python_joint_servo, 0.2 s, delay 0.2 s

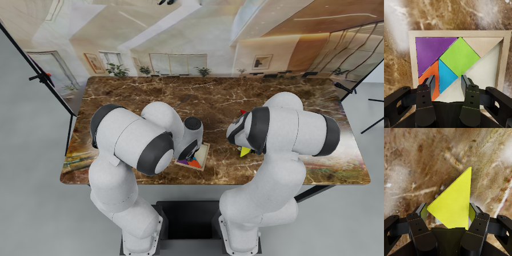R joints -3 9 -8 -160 7 168 -1, 366 -303 32, 0 1 -100, -88 -48 0, 64. L joints -35 9 -1 -158 1 167 -157, 313 -7 36, 0 0 -100, 96 -27 0, 41. Camera -139 9 1144, 48 -1 -88, -1 -100 1
right.servo_j([-0.053, 0.150, -0.141, -2.790, 0.119, 2.936, -0.024])
right.gripper.move(0.064)
left.servo_j([-0.613, 0.159, -0.022, -2.751, 0.021, 2.912, -2.735])
left.gripper.move(0.041)

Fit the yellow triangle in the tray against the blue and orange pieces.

right.servo_j([-0.040, 0.089, -0.166, -2.801, 0.069, 2.885, 0.013])
right.gripper.move(0.024)
left.servo_j([-0.606, 0.073, -0.025, -2.762, 0.009, 2.831, -2.723])
